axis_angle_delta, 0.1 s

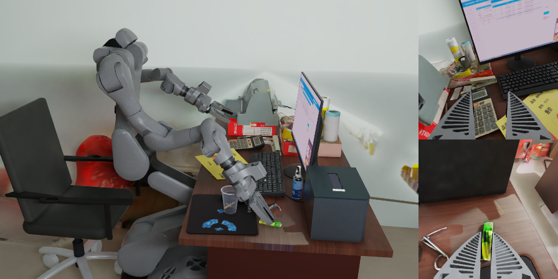R 611 -409 21, 60 -12 -79, -20 -98 0, 20. L 417 273 188, 87 2 -49, -10 -97 -22, 72. Camera 548 -1760 810, -11 93 -34, 99 11 0

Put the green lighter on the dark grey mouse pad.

right position: -0.1 -0.1 0.2; rotation: -0.87 -0.24 -0.43 0.1; gripper: 1.0
left position: 9.4 1.7 2.3; rotation: -0.40 0.82 0.40 5.3; gripper: 7.1
